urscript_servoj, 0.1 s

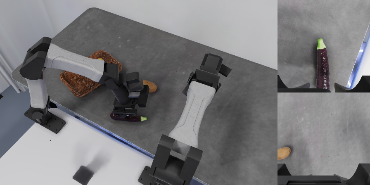R joints 4 74 73 -54 0 14, 296 -274 202, 56 4 -83, -14 -98 -14, 47. L joints -60 106 78 -45 4 12, 183 -11 68, 9 -28 -96, -95 -30 0, 56. Camera -221 -313 895, 52 28 -81, 48 -88 0
servoj([0.0680, 1.3000, 1.2673, -0.9436, -0.0059, 0.2480]) # right
rq_move(93) # right
servoj([-1.0410, 1.8437, 1.3587, -0.7926, 0.0651, 0.2138]) # left
rq_move(60) # left

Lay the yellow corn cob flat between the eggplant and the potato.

servoj([-0.9627, 1.6924, 1.4287, -1.0074, 0.0267, 0.1997]) # left
